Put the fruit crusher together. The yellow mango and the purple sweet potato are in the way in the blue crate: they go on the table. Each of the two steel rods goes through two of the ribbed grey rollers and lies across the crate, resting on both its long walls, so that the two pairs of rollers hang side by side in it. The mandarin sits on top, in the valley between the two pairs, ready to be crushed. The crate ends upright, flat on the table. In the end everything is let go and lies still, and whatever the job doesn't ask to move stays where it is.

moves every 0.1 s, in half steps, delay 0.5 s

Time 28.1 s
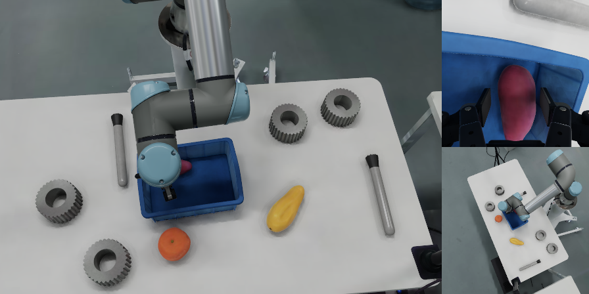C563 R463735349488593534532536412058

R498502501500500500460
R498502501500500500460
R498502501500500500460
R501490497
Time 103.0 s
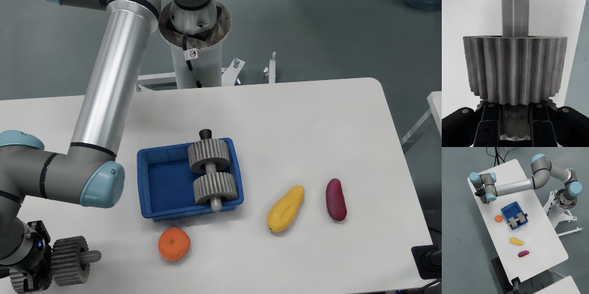C563 R411718290502600500484500599025

R507496502500496500490
R529486509500486500490
R558474520501470502490
R591462534501456502490
R611452550501442502490
R627448570498432501490
R633448587498426501490
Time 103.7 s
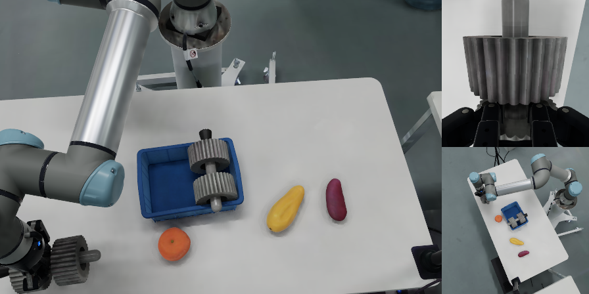C563 R412717290502600500483500599025

R632454602498422501490
R627460612500420500490
R615470620500422500490
R601480623500428500490
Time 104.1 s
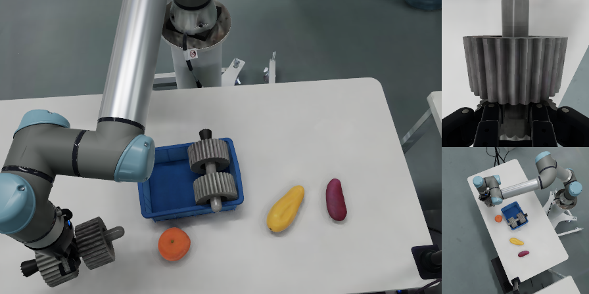C563 R425712295501600501460500592025

R583488615498436501490
R565494600498444501490
R547498579498456501490
R528500549500474500490
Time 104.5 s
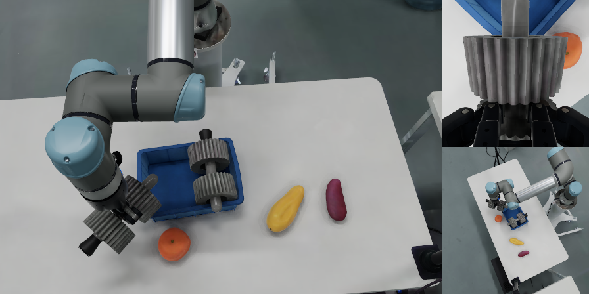C563 R452702316501600501418500557025

R512502521501490502490
R503502503
hold
hold
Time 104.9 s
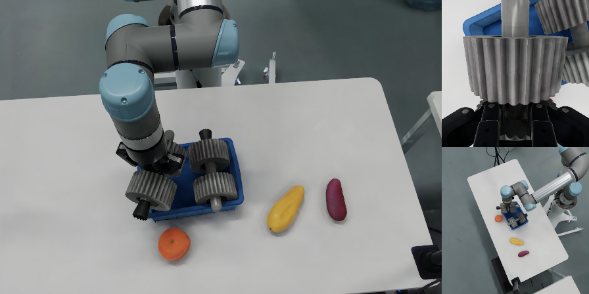C563 R467700336501600500402501521025

hold
R500514500500482500490
R500524500500466500490
R500534500500454500490
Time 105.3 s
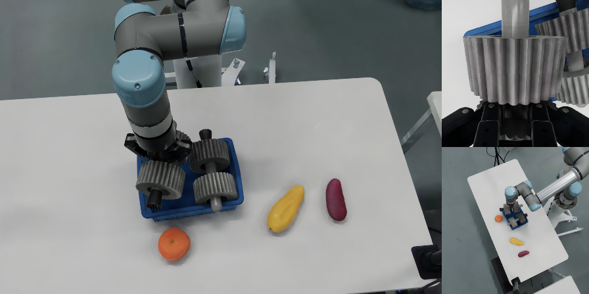C563 R469700341500600500401500513025

R500536500500454500490
R500526500500470500490
R498524501500488500490
R498526501
R498536501
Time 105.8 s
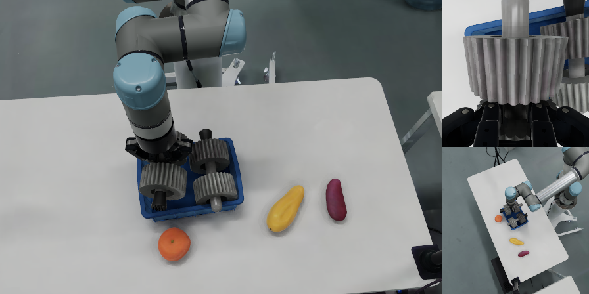C563 R469702341500600500400500500025

R498536501
R498536501
R498524501
R498524501
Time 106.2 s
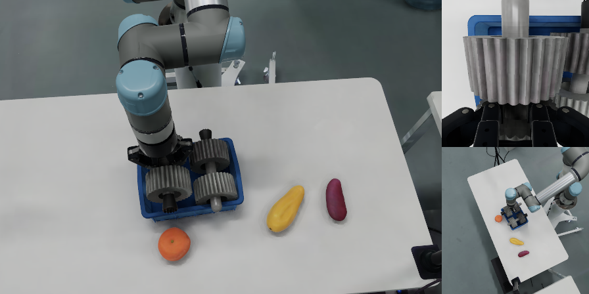C563 R469706341500600500401500483025

R498528501
R498536501
R498536501
R498536501
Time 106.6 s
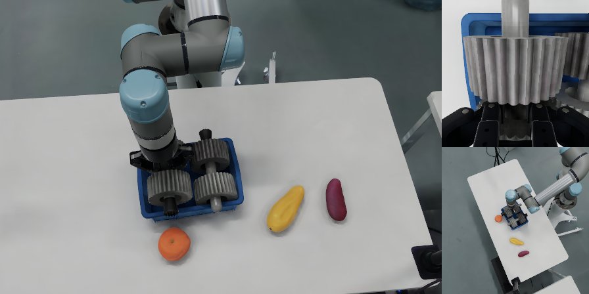C563 R469713341500600500401500484025

R498524501
R498516501
R498512501
R498512501
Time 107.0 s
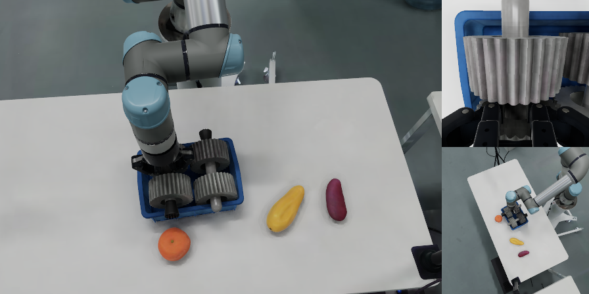C563 R469717341500600500401500484025

R498508501
R498504501500500500517
R498504501500500500517
R498502501500500500517
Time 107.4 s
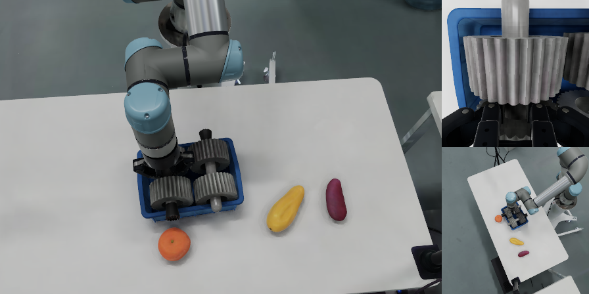C563 R469721341500600500401500484025

R498502501500500500510
R500490500
R500478500
R500466500
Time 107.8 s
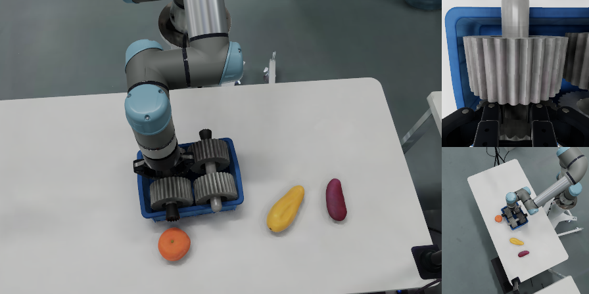C563 R469722341500600500401500484028

R500462500
R502468499
R501468497
R501468497
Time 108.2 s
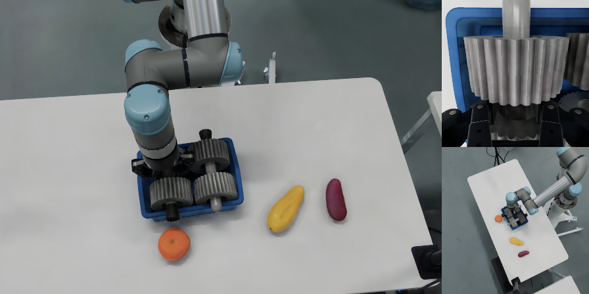C563 R469722341500600500401500484042

R501462497
R502462499
R502468499
R502470499500500500540
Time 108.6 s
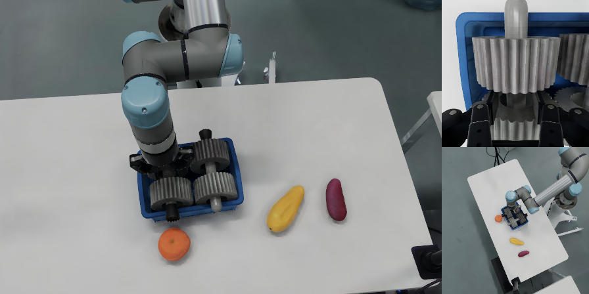C563 R469716341500600500401500484042

R502468499500500500540
R501474497500500500540
R502486499500500500532
R501496497500500500520
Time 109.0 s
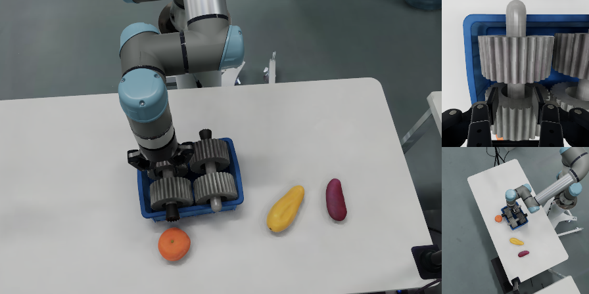C563 R469711341500600500401500484042

R502498499500500500508
hold
hold
hold
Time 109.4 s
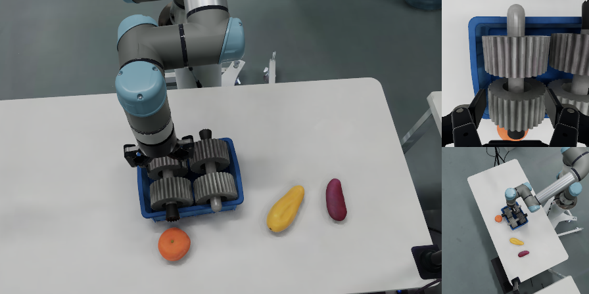C563 R469706341500600501401500484068

R504506475498504501500
R511526418498518501500
R519558351500532500500
R523590315500542500500
R519604328502540499500
R511584381500530500500
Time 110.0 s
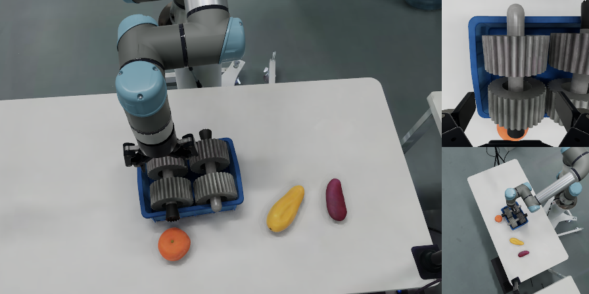C563 R469706341500600501401500484088

R502544446500514500500
R500512489
hold
hold
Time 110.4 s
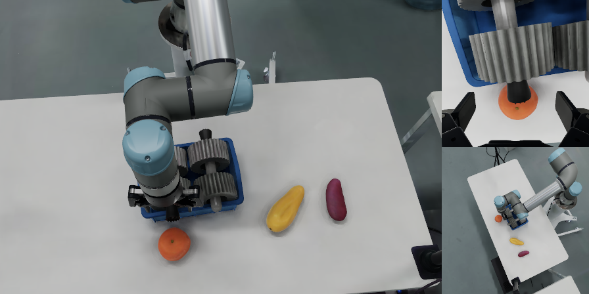C563 R472714319500600500400500500088

hold
R498512501
R498524501
R497534499
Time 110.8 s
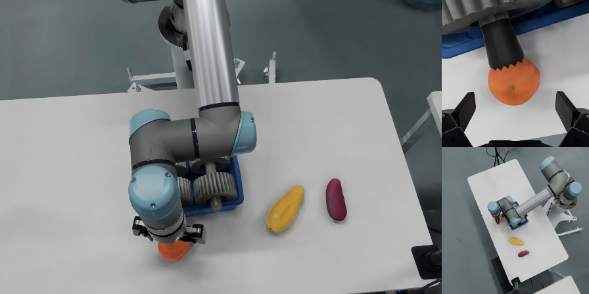C563 R474725304500600500401500513088

R498536501
R500524500
R500524500
R500528500
R500536500
R501536502
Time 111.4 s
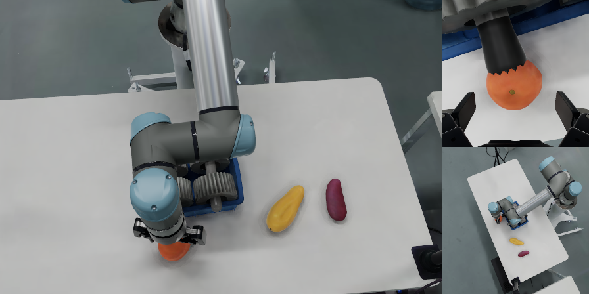C563 R474729304500600500401500513088

R500526500
R500518500
R500514500
R500512500502500499460
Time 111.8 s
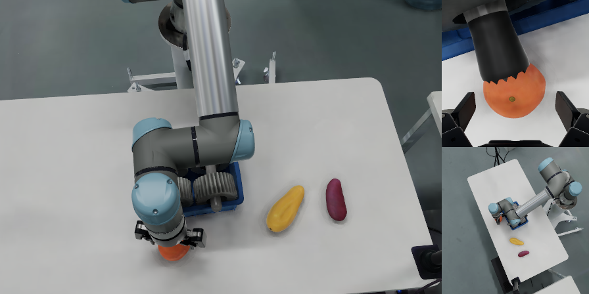C563 R474733304500600500401500513088

R501508502502500499460
R500504500502500499460
R499504503500500500460
R499502503500500500460
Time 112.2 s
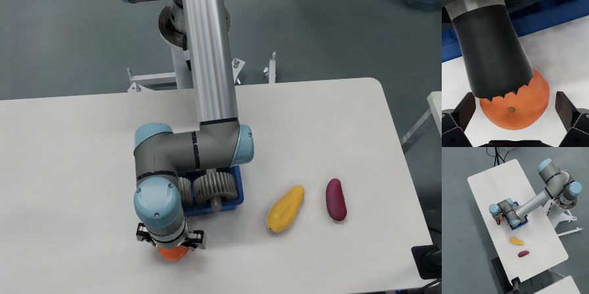C563 R474737304500600500401500513088

R499502503500500500460
R499490503502500499460
R499478503
R500466500
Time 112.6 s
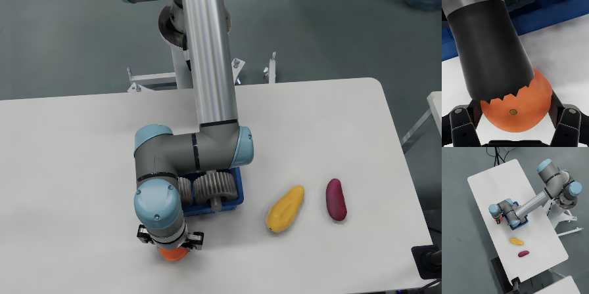C563 R474738304500600500401500513070

R501464497
R501464497
R500464500
R500462500
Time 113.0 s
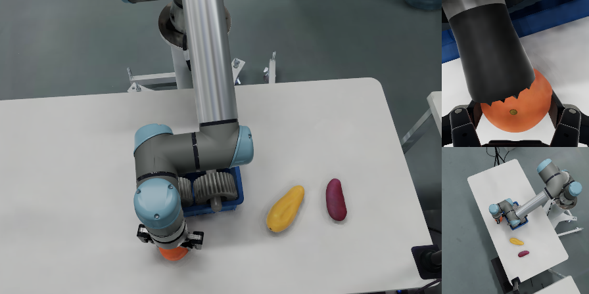C563 R474737304500600500401500513070

R500464500
R501476497
R501488497
hold
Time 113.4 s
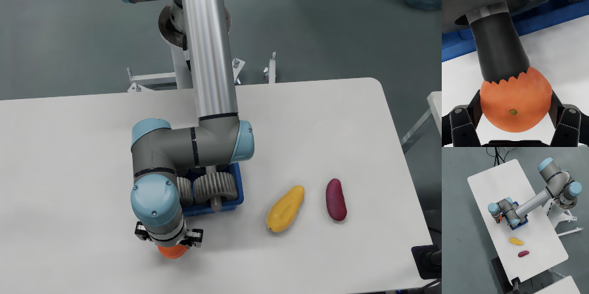C563 R474731304500600501401500513070

hold
hold
R501488496
R502476493
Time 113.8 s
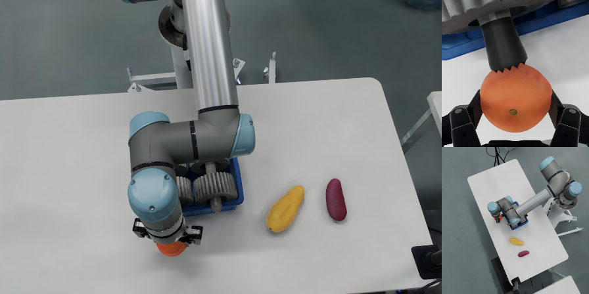C563 R474726304500600501401500513070

R502468489
R501474491
R501474496498518501490
R500474500500534500490
R500466500500546500490
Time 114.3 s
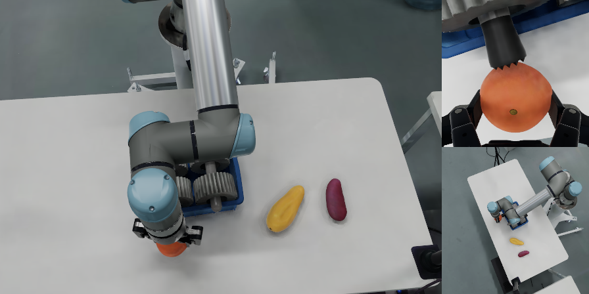C563 R474725303500600501401500513070

R502466499500544500490
R502478499500530500490
R502490499500512500490
hold
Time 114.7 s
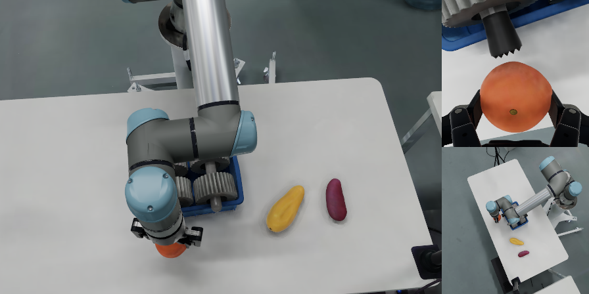C563 R474720302500600500402500519070

hold
hold
R506492517500504500490
R521464558500512500490
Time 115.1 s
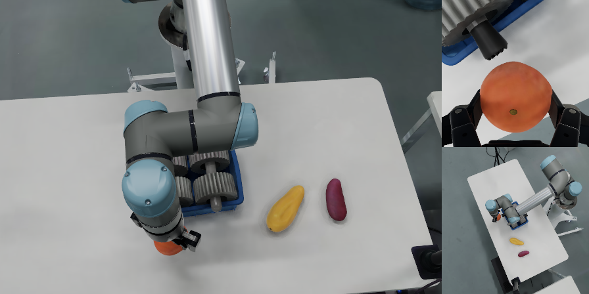C563 R474715302500600500409500542070

R535430615500524500490
R542410659498532501490
R538418678498534501490
R526438663498530501490
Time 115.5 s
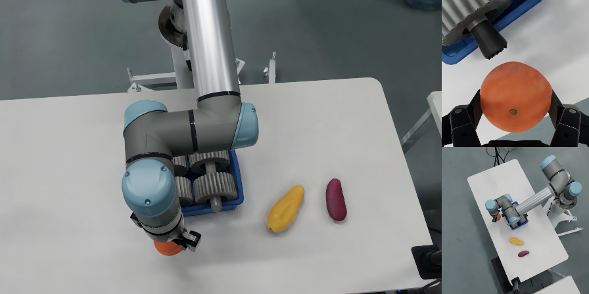C563 R474715302500600500409500541070

R513466614500520500490
R504484552500510500490
R502496512
hold
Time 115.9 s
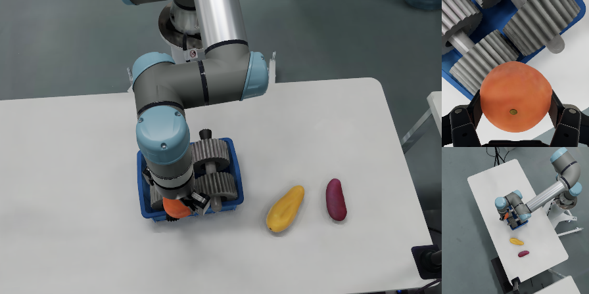C563 R480704324500600500416500555070

hold
hold
hold
R500506500500514500490
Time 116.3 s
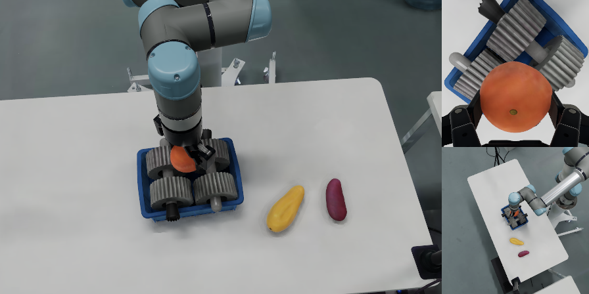C563 R482698342500600500423500564070

R500512500500528500490
R500518500500538500490
R500518500500538500490
R500518500500540500490
R500518500500540500490
R500520500500540500490
R498518501500538500490
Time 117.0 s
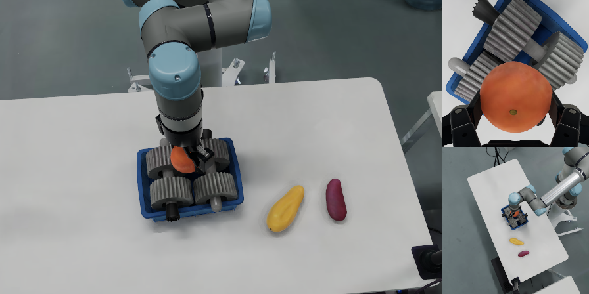C563 R482698342500600500431500572070

R498524501500524500490
R498530501501510502490
R500536500
R500536500
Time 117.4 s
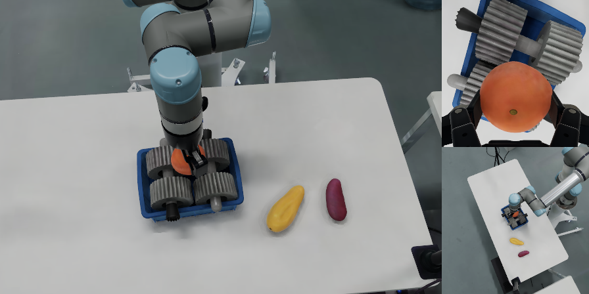C563 R482701342500600500451500587070

R500528500
R498520501
R498510501
R498506501
